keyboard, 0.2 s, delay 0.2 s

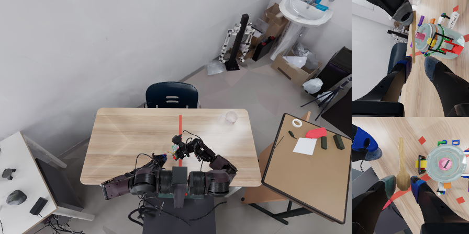R 6 1165 434, -53 84 8, 55 27 79, 20. L -59 1180 418, 75 23 62, 9 89 -44, 17. Camera 1337, 0 86 51, 100 0 0

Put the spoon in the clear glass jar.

R> x20 L> d9 f2 w8
